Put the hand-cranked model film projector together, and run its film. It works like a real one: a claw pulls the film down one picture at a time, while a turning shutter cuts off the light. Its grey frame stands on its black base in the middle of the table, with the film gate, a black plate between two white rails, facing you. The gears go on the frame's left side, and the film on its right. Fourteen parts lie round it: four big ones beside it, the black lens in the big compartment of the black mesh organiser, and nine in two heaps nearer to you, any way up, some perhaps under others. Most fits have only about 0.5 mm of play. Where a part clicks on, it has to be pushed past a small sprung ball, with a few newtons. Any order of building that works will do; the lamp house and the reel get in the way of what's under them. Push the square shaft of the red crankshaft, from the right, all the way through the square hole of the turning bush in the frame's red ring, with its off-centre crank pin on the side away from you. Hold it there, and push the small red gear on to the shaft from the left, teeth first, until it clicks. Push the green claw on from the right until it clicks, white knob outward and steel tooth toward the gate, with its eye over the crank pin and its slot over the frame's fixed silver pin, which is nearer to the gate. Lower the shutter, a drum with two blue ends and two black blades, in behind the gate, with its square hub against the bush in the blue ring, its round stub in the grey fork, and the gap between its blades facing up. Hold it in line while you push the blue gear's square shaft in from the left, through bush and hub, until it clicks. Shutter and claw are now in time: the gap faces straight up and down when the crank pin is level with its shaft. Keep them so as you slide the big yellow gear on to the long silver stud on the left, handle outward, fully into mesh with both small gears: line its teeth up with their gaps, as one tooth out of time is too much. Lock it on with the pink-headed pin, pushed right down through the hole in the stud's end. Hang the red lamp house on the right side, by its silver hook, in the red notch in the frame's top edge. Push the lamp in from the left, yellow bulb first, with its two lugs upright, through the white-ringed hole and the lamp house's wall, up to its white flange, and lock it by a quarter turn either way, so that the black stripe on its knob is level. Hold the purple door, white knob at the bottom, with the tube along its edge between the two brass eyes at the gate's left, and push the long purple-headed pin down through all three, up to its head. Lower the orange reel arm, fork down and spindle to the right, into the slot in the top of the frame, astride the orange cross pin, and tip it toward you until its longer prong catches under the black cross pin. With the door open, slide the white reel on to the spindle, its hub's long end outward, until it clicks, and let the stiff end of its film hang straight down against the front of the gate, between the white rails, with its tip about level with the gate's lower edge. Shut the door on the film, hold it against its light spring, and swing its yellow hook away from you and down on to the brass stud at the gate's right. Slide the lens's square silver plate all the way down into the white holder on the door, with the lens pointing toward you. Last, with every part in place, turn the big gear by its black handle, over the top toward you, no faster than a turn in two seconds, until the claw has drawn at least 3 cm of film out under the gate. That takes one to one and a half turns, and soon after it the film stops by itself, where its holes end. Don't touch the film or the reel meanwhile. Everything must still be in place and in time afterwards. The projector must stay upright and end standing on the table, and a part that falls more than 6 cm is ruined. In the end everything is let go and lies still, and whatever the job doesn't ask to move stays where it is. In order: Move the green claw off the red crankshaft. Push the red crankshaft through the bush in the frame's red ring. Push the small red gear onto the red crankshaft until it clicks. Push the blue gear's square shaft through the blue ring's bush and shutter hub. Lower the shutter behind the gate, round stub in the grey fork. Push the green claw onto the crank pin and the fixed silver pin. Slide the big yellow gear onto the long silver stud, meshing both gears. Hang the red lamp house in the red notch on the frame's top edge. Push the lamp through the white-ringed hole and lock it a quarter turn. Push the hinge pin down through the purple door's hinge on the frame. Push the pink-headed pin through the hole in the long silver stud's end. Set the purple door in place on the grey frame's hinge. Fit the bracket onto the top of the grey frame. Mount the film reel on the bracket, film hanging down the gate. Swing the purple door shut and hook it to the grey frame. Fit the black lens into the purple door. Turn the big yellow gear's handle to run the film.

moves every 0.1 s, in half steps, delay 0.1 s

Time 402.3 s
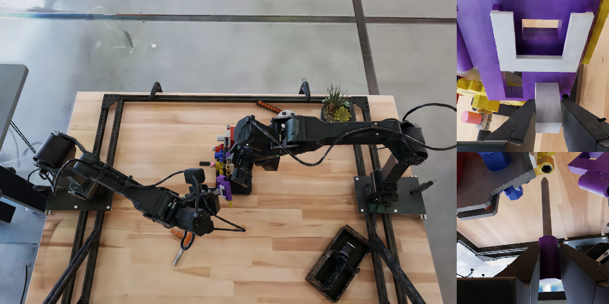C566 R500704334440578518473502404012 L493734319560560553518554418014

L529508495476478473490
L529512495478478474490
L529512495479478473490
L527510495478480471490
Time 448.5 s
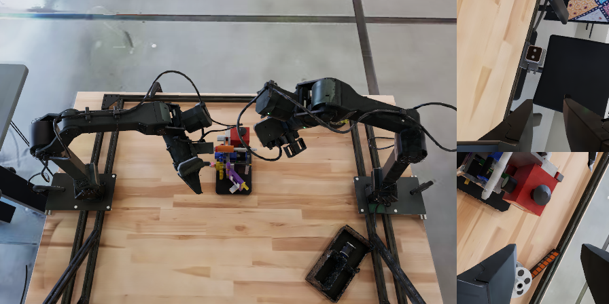C566 R526685349468588536454452575039 L482706309539549422525413457017

R506496503
hold
hold
hold
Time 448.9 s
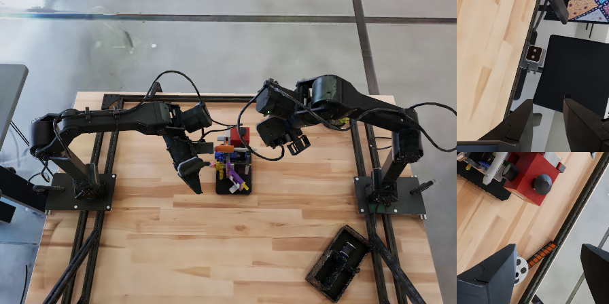C566 R527684350470588537451453573039 L482706309539549422525413457017

hold
R500506506500500497500
R499524521502496489500
R502548542505490480500
R510572563506484470500
R519588577506480464500
R530600585504478460500
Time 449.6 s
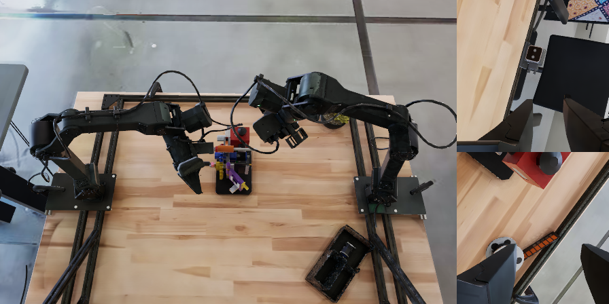C566 R530697362483591537436461567039 L482706309539549422525413457017

R543608586501476457500
R556612584495476458500
R564608575491476459500
R566598561489478465500
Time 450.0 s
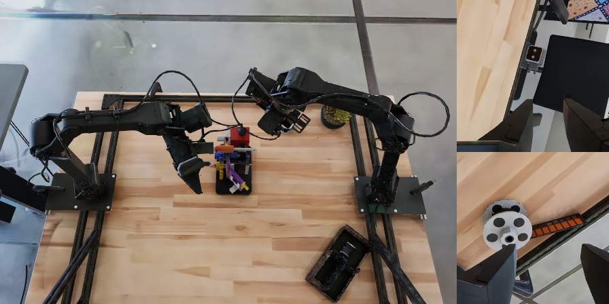C566 R539716377501594534420481557039 L482706309539549422525413457017

R560582547490482472500
R551562533491486481500
R532536518494490489500
R513514507497496494500
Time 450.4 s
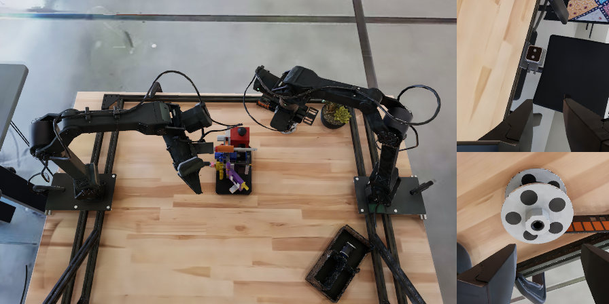C566 R550730385514595528412499547039 L482706309539549422525413457017

R501504501
hold
hold
hold
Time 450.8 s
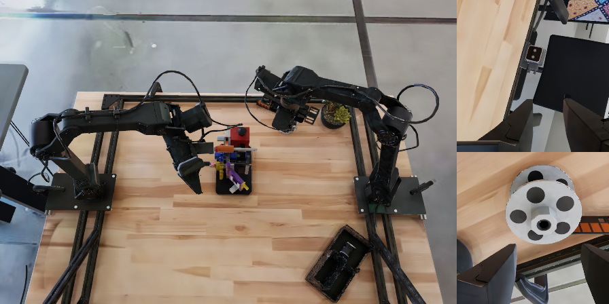C566 R551732386515595527411501546039 L482706309539549422525413457017

R501510501503500500500 L503500511506500497515
R502522507504500498500 L506498520510500493515
R502530507506500497500 L507498525510500493510
R502522507506500497500 L506500520508500494500
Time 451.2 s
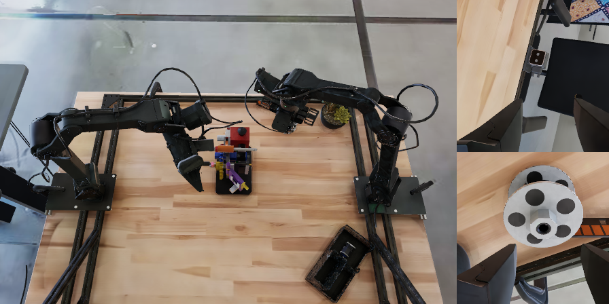C566 R551734386516594529411500546039 L482706311540551424522414454031

R503522506504502498500 L505498521508500494500
R503524506504502498500 L507500525512500492500
R505528507 L507498531514500491500
R505528510503500497500 L507498531512500492500
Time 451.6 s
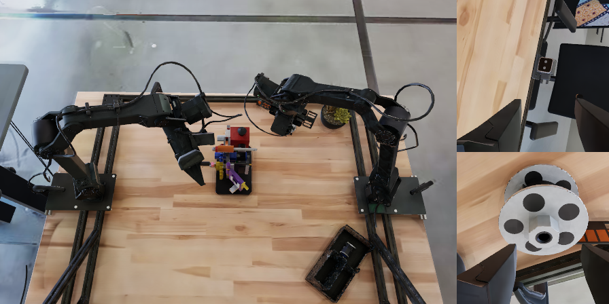C566 R552740387517593532412500547039 L484705317543555428517417447031

R505526510 L507498531512502492500
R503522506504500498500 L507498522510502493500
R503514503 L504500525510500493500
R503510503 L503498527511500494500
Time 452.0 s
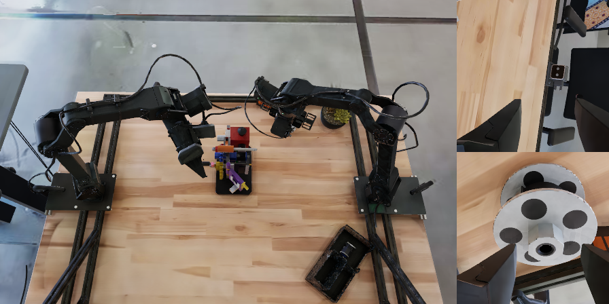C566 R553744389518592534412500547039 L485705322545557431512420442031

R503508503 L504498531512502492500
R503510506 L503500530514502494500
R502512504 L504500531512502492500
R501508501 L503498527511502494500
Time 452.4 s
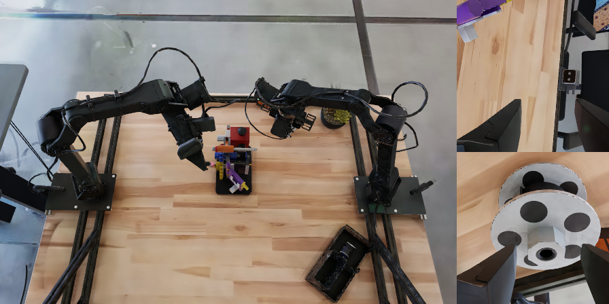C566 R553745390518592534412500547039 L485705328547560436508425435031

R501508501 L503498527510502495500
R503510503 L504498528510502495500
R503510503 L504498528510502495500
R503508503 L503500530510502495500
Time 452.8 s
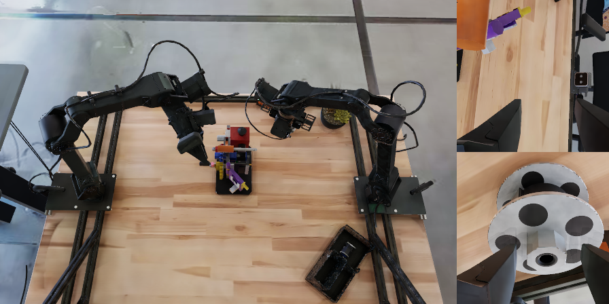C566 R553747390518592534412500547039 L486704334548563439504429430031

R503510503 L504498528510502495500
R501508501 L502498518507502498500
R503504500 L505498515
L506500517504500498500
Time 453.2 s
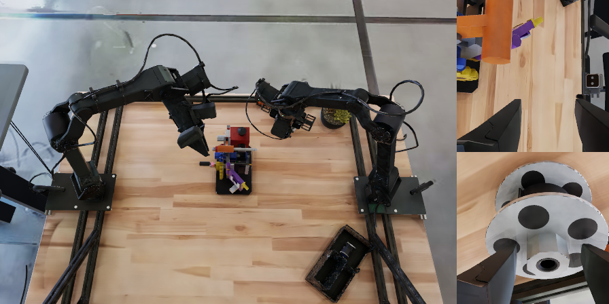C566 R554748391518592534412500547039 L487704337549564441501432427031

L508500518
L508498515
L508500515503500500500
L505500515
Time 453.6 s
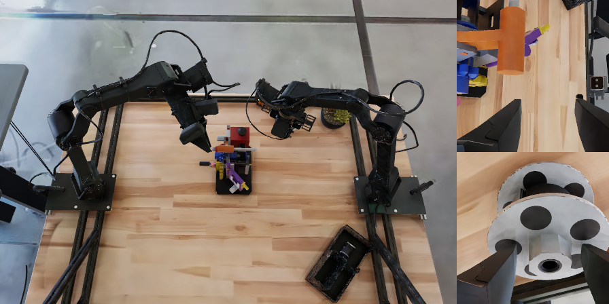C566 R554748390518592534412500547039 L488704341549565442501433426031

L505500513503502500500
L506500511
L505500510
L505502510501500499500
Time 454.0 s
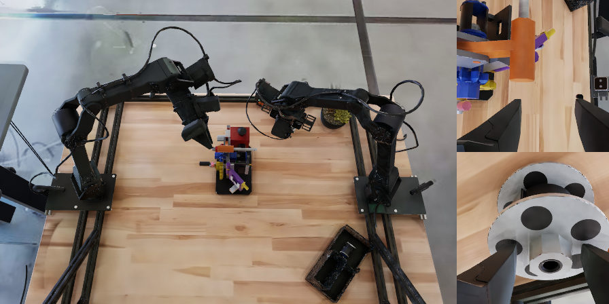C566 R554748390518592534412500547039 L489704343549566442500434425031

L503500508
L503500508
L505500510
L505500510503500500500
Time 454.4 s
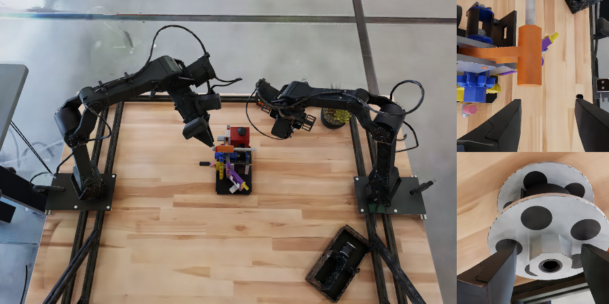C566 R554748390518592534412500547039 L490704345549566443499435424031

L503500508
L503500508
L503500508501502499500
L503500508
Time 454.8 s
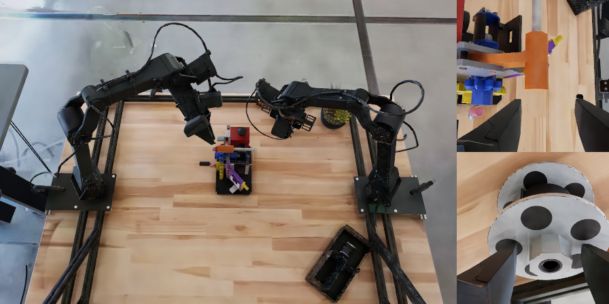C566 R554748390518592534412500547039 L491704347549566444499436424031

L502500507
hold
hold
hold
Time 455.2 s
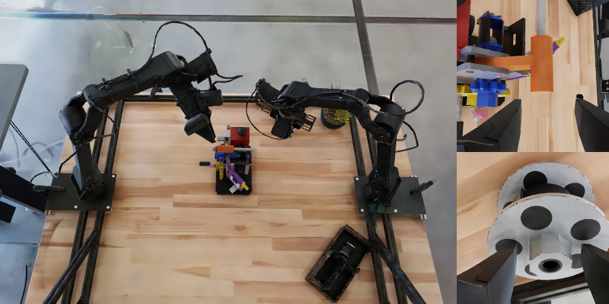C566 R554748390518592534412500547039 L491704348549566444498436423031

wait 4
R500500500500500500460 L508508494
R500500500500500500460 L514516488
R499500501500500500473 L514520485
R497500500500500500476 L512520487
